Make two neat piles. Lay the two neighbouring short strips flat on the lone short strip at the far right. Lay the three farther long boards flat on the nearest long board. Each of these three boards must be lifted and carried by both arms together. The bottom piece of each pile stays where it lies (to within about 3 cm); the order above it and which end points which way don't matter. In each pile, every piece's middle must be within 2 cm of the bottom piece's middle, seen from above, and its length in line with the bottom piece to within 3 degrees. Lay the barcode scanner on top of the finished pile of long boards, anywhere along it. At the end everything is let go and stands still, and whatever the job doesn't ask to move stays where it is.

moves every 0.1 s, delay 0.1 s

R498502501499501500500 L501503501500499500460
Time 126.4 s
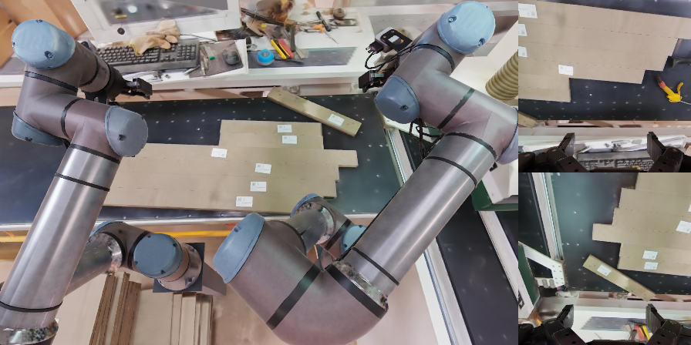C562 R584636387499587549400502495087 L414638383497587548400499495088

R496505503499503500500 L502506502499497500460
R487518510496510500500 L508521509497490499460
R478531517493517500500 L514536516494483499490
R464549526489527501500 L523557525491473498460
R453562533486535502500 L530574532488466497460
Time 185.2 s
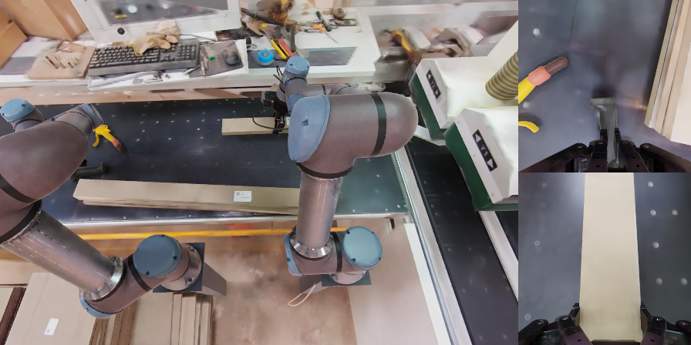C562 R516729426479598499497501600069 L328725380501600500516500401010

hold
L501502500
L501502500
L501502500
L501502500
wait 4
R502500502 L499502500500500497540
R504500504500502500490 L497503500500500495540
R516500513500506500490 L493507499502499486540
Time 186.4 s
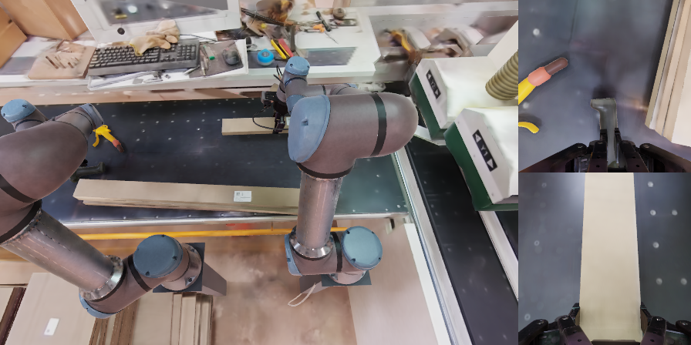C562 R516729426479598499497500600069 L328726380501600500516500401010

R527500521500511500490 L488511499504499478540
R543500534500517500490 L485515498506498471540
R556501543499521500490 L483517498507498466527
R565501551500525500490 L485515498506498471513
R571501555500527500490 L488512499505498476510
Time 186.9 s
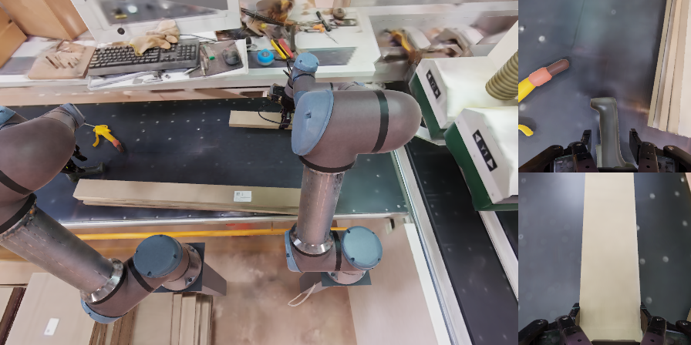C562 R525728433479598502510500600069 L325730379524597503517499401053

R574502557500528500490 L494513500504498485505
R575501558500528500490 L499515501502499491500
R571501555500527500490 L504519501501499495500
R567501552500525500490 L507522502
R553504541499520500490 L508521502
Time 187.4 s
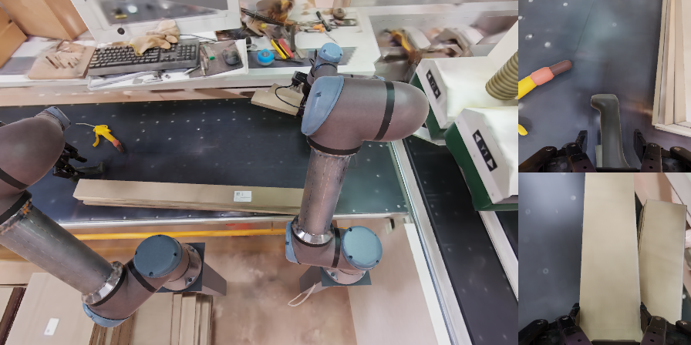C562 R547728449480598508537500593069 L324735380540592506518499402060

R541506531499515500490 L508520501
R526509520499510500490 L507515501
R516511511500506500490 L504510501
R508510506500503500490 L502505500501500500460
R504508503 L501502500501500500460
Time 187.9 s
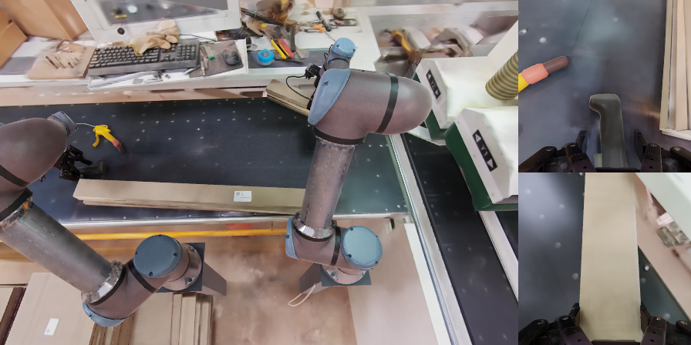C562 R559730457482598510551501586069 L326740380540591507519499402060

R502506502500501500518 L501500500501500500460
R501505501499501500518 L500499500
R501504500499500500518 L500497500500500500460
R501504500499500500518 L499496500500500500473
R501502500500500500517 L495487499500500500480
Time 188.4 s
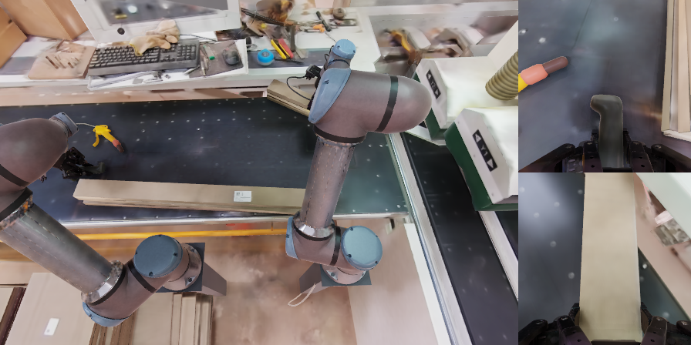C562 R559731458482598511552501586078 L327741380540591507518499402030

R500502500 L491478498500500500480
L488467498500500501480
L488458498
L491446499
L493436500
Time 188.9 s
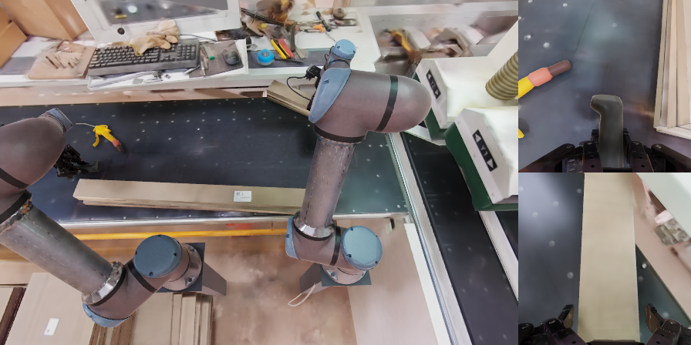C562 R559732458482598511552500585087 L325736379541591507518499402030

L496439500
L497445500
L498461500
L498474500
L498485500
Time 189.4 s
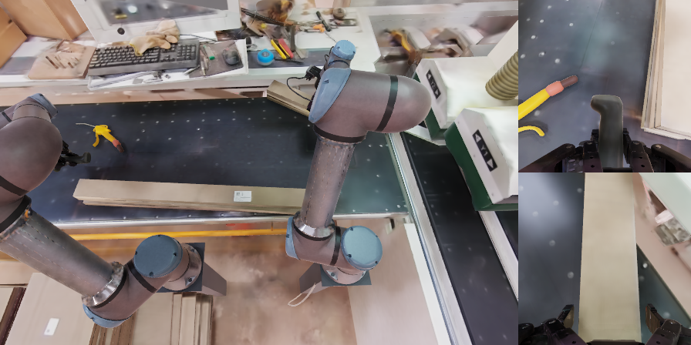C562 R559732458482598511552501585087 L324720379540591507518499402030

L498491500
L499494500
L499496500
L499497500
L499498500
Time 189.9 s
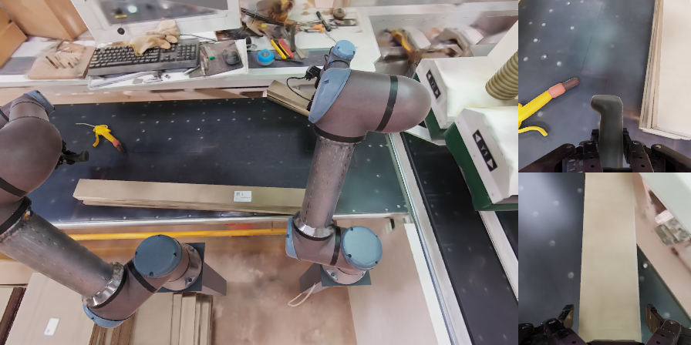C562 R559732458482598510552501586087 L324716379540591507518499402030

hold
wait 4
R501491500 L503501499
R501481500 L506501497
R501458494 L521500490500501500490
R501438487 L535499483500502499490
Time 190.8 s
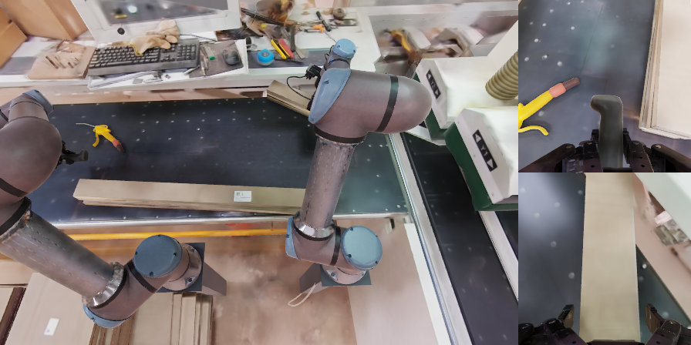C562 R559730458482598511552501586087 L324716379540591507519499402030

R503429467 L556497473500504499490
R504426448 L572495466500505499490
R504439446 L584495460500506500490
R503453448 L591496456500506500490
R502470463 L595498454500506500490
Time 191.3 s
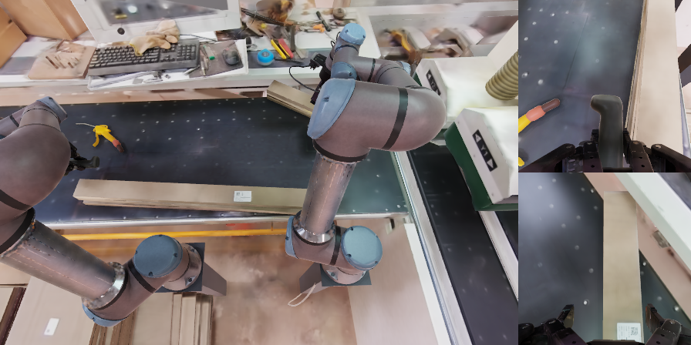C562 R560710448482598511552500586087 L340714371540591505515499401030

R501483476 L596500453500506500490
R501492486 L587501457500506500490
R501497493 L578502461500505500490
R501500497 L558506471500504500490
L541509479
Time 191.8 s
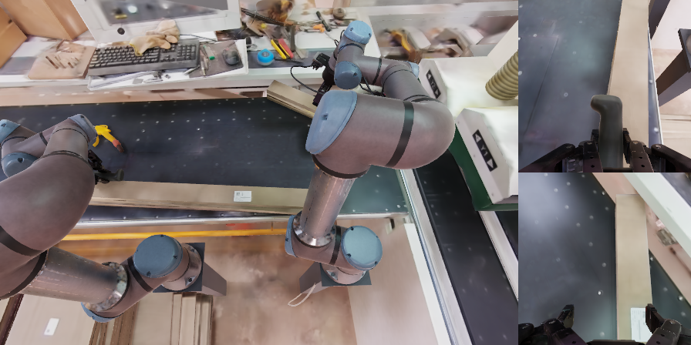C562 R560704441482598511552500586087 L364713358540591503509499400030

R500502501 L525512487
R500502502 L514514493
R500502502 L508512496
R500502502 L505509498
R500502502 L503507499500500499530
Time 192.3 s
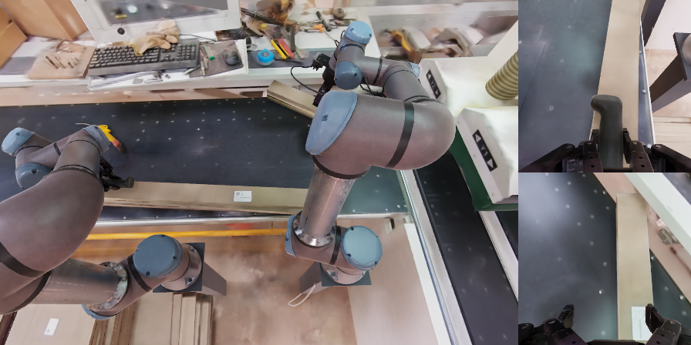C562 R560704440482598511552500586087 L374716353540591503507500400030

L502505499500500499530
L502504500500500499530
L501503499500500500530
L501503499500500500527
L501502499500500500513
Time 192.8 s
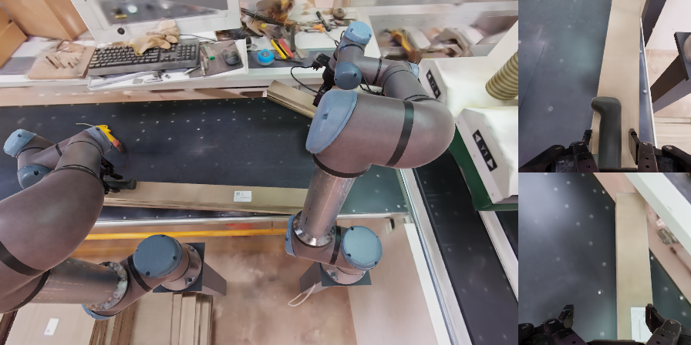C562 R560704441482598511552500586087 L374717353541591503507500400054

hold
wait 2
L499490500
L497480500
L494459503
L489440505
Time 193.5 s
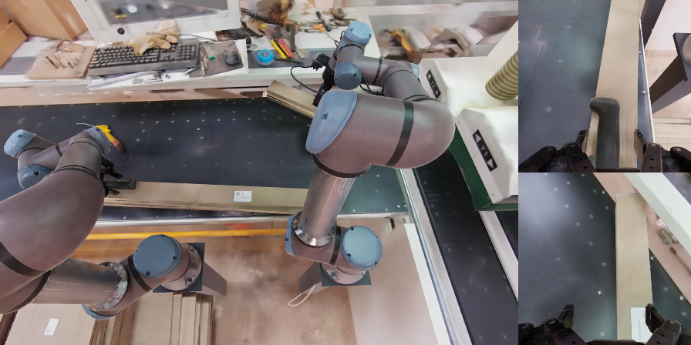C562 R560704441482598511552500586087 L375717352541591503507499400060

L481440523
L473445539
L467454556
L462462568
L469472559
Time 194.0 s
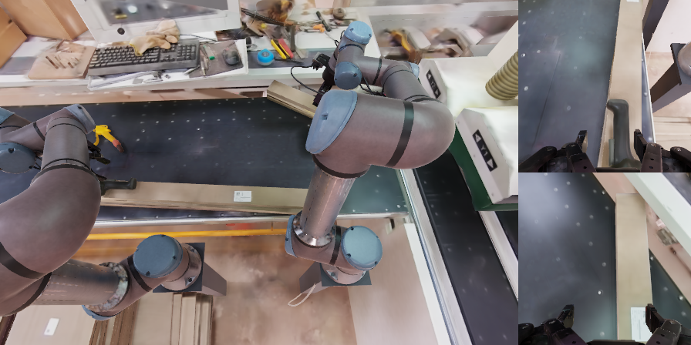C562 R560704441482598511552500586087 L370702358541591503508500400060

L476480547
L485488530
L491493518
L495496510
L498497505
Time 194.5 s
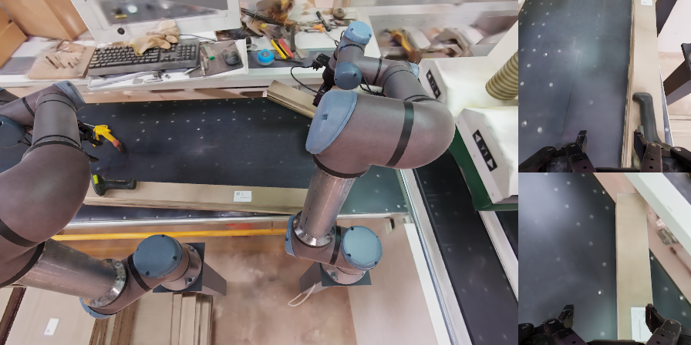C562 R560704441482598511552500586087 L362696373541591503508500400060

L499498503
L500498502
L500498501
hold
hold
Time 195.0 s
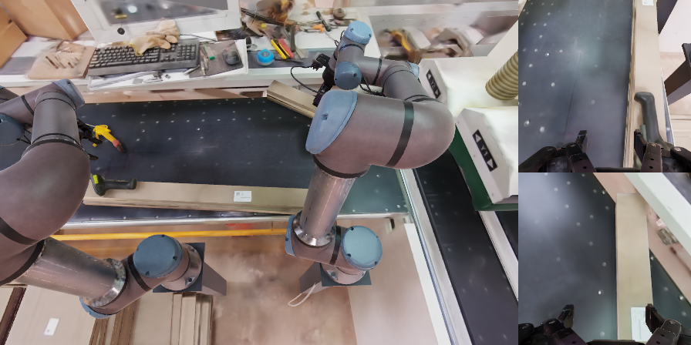C562 R560704441482598511552500586087 L362695374541591503507500400060

hold
hold
hold
hold
hold
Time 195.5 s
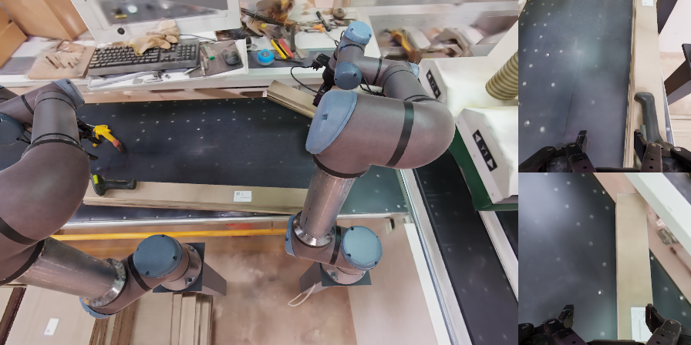C562 R560704441482598511552500586087 L362695374541591503507500400060

hold
hold
hold
hold
hold
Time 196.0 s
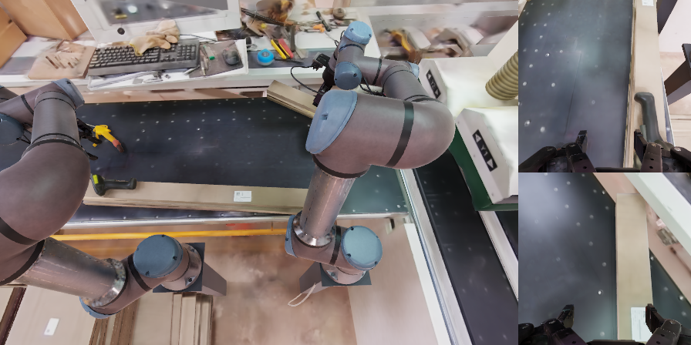C562 R560704441482598511552500586087 L362695374541591503507500400060

hold
hold
hold
hold
hold
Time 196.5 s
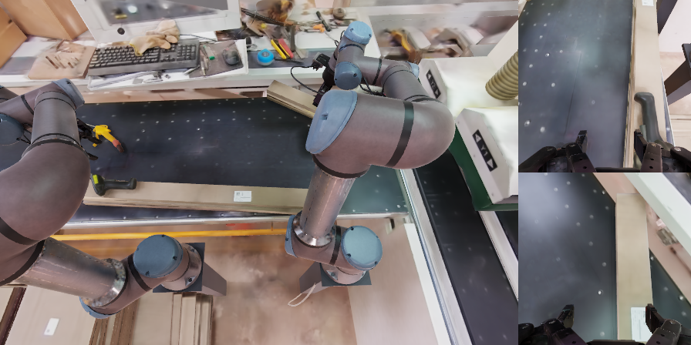C562 R560704441482598511552500586087 L362695374541591503507500400060

done
